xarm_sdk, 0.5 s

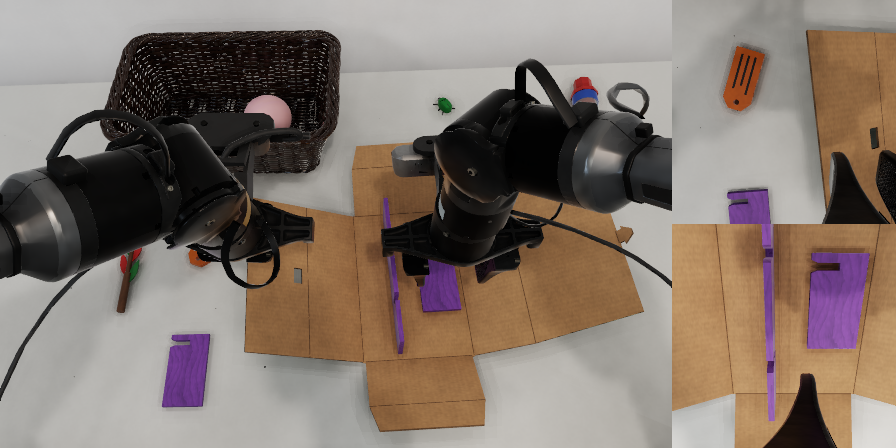R 258 -84 91, 0 0 -100, 3 -100 0, 56. L 282 120 125, 31 -2 -95, -6 -100 0, 18. Camera 6 11 625, 50 4 -86, -1 -100 -5
right.set_servo_cartesian([257.7, -84.3, 90.5, -179.9, 0.1, 1.5])
right.set_gripper_position(474)
left.set_servo_cartesian([281.7, 119.5, 124.7, 180.0, -18.3, -3.7])
left.set_gripper_position(155)

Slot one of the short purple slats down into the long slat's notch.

right.set_servo_cartesian([259.5, -82.4, 54.7, -180.5, 0.2, 1.5])
right.set_gripper_position(476)
left.set_gripper_position(156)
